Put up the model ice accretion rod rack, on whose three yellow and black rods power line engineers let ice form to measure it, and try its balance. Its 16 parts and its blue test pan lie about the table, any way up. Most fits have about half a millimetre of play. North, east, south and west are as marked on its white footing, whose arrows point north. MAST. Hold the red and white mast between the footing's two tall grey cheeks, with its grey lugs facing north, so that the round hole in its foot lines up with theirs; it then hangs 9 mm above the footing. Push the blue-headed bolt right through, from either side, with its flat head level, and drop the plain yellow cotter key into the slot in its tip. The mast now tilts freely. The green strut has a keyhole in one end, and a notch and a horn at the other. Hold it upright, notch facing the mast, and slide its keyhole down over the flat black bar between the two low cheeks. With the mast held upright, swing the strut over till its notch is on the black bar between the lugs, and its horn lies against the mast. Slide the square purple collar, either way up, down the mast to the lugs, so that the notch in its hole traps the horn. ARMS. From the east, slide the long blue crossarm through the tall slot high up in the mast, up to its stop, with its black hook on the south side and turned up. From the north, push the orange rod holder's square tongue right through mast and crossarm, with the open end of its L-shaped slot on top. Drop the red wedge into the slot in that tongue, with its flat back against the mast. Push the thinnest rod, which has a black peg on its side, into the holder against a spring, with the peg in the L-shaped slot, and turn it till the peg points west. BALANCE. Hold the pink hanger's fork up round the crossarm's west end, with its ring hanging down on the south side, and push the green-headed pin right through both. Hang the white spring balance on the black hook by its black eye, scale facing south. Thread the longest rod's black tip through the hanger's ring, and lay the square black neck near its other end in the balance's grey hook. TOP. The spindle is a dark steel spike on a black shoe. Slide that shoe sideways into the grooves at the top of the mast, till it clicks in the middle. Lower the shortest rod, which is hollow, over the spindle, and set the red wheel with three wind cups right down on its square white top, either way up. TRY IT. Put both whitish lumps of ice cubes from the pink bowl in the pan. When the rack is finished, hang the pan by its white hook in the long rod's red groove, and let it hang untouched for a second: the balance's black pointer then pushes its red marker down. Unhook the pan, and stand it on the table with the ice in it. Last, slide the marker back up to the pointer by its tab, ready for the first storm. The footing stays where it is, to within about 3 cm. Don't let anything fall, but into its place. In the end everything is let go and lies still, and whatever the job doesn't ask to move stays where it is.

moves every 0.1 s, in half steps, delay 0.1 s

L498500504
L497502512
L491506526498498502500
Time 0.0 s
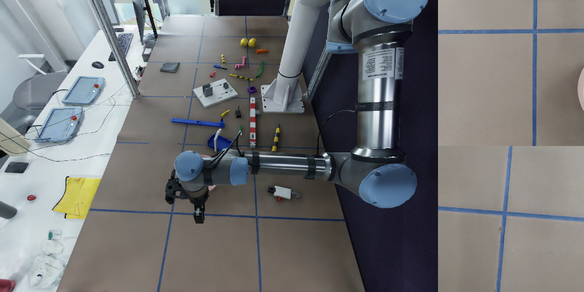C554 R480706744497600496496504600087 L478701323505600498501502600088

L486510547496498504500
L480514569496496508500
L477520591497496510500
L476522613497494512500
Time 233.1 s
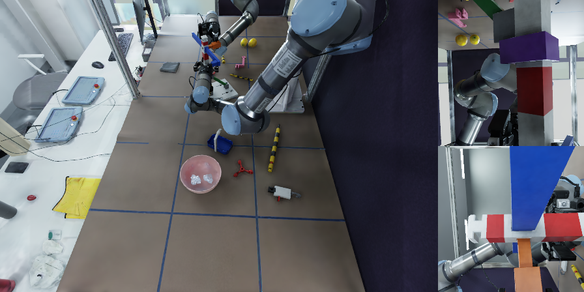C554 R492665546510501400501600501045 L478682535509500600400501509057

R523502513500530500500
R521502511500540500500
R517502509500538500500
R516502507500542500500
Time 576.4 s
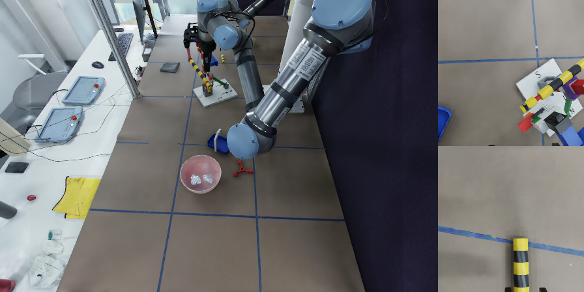C554 R501734645501598479401498488032 L482658479496597525502475597059

L594598301473380445500
L604590300469376448500
L608578308469378450500
L611566320468382454500
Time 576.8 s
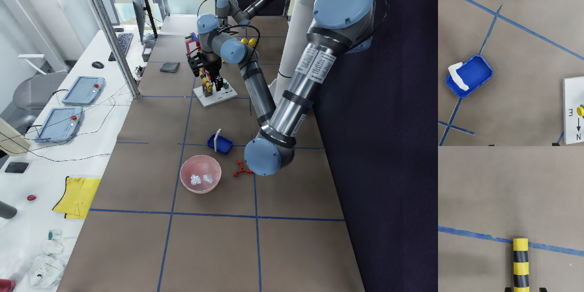C554 R501734645501598479401498488032 L492670456508598516453490588059

L610554336468390458500
L604544354468400462500
L596534375470410468500
L583524396474424471500
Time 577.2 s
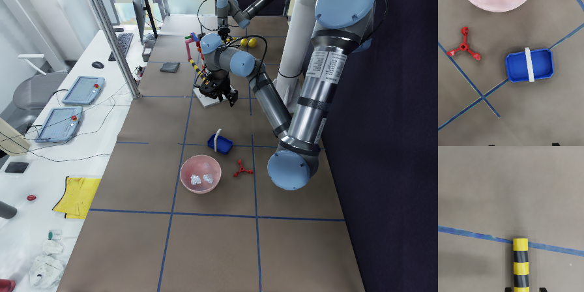C554 R501734645501598479401498488032 L505677435521597509419512557059

L568518418479438477500
L551512441485456485500
L532506462489472491500
L519504477494484494500
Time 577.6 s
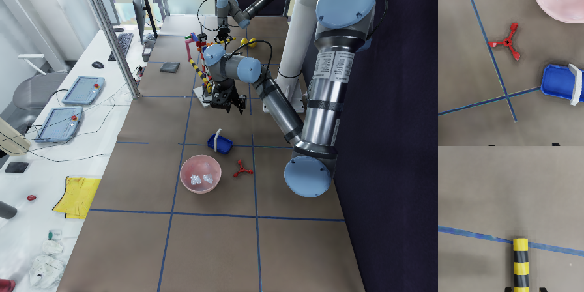C554 R501734645501598479401498488032 L513680425528596507408525532059

L509502487496492496500
L506502494
L504502496
L502500498
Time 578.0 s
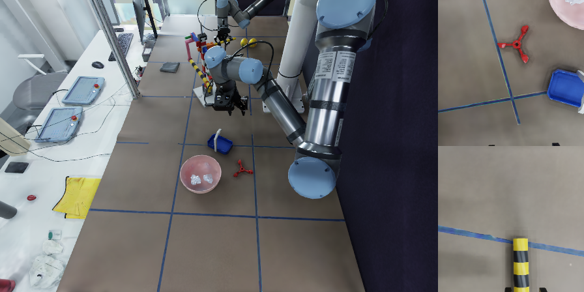C554 R501734645501598479401498488032 L515680423530595507408527527059

hold
hold
hold
hold
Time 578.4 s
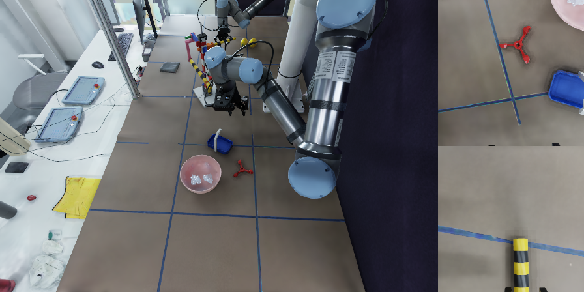C554 R501734645501598479401498488032 L515680423530595506407527526059

hold
L498506500498498500500
L498524494492494500500
L497552486480490499500
L499588476466484498500
L498620468452478499500
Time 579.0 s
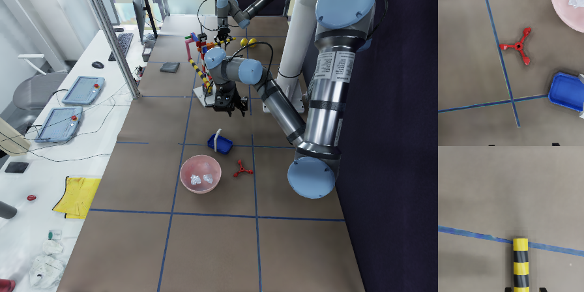C554 R501734645501598479401498488032 L515682422530595504407528524059

L500646462440472503500
L502664460432470510500
L506676458427470516500
L508680460425472524500
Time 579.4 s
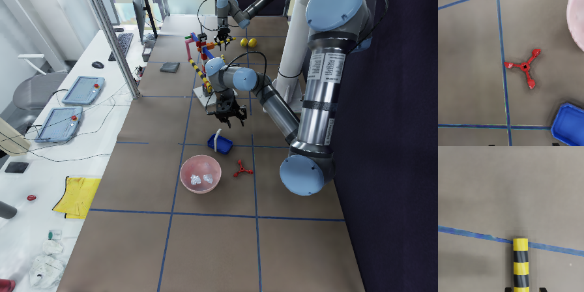C554 R501734645501598479401498488032 L515698418530594485405531507059

L512678463429474530500
L514670469434478536500
L517656475442484537500
L517636481452488537500
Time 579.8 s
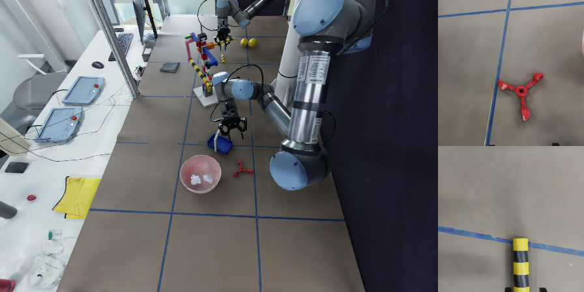C554 R501734645501598479401498488032 L516719413523589461403520488059

L515612487462492532500
L512582493473496525500
L510554495483498517500
L506532498491498511500
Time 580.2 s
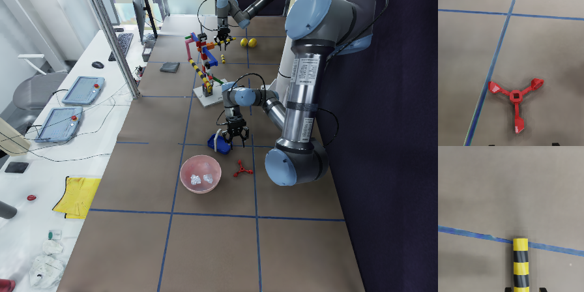C554 R501734645501598479401498488032 L517733412514583446402504481059

L504518500496500506500
L502510500
L502506500
L502504498
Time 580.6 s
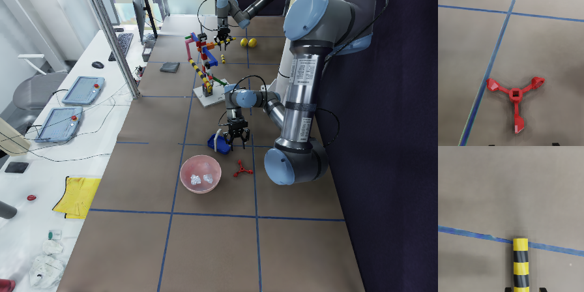C554 R501734645501598479401498488032 L518736412511582444402500481059

hold
hold
hold
hold
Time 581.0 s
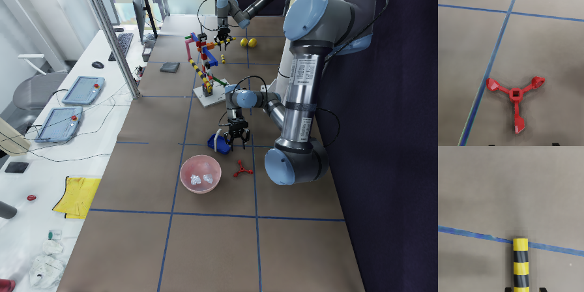C554 R501734645501598479401498488032 L518736411510582444402500481059

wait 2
R500510496500500500518
R500522494500500500518
R500534492500500500518
R501540490500500498518
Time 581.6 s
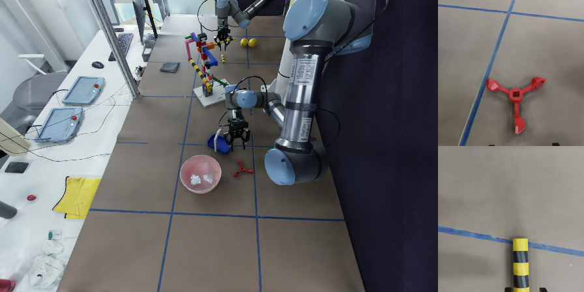C554 R501735645500598479401498488039 L518736411510582444402500481059

R501542490
R501542490
R502538492
R500536492
